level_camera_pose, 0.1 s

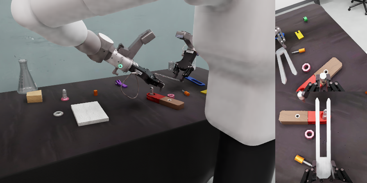R 183 304 1035, -48 75 -46, -70 -1 72, 34. L 88 280 866, 82 55 16, 12 11 -99, 15. Camera 366, 0 34 94, 100 0 0
R546576509452575454430499572034 L522570466582555516512511401015

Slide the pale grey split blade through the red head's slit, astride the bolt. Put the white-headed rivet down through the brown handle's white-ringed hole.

R546576510455577454429500570000 L528570467589539522523503403000
